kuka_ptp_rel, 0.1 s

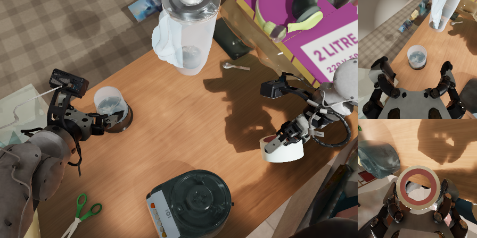R joints -92 29 85 -110 53 0 59, 334 -304 98, 5 50 -86, 7 -86 -50, 104. L joints 148 67 -133 -78 -26 -11 1, 618 27 152, 56 -66 -50, -76 -64 0, 120. Camera 205 45 847, 37 -21 -90, -50 -87 0

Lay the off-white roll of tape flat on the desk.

R: PTP_REL {A1 0.14, A2 -0.81, A3 0.16, A4 -0.91, A5 -2.61, A6 -2.43, A7 -1.68}
R: GRIP(63.6)
L: GRIP(120.2)
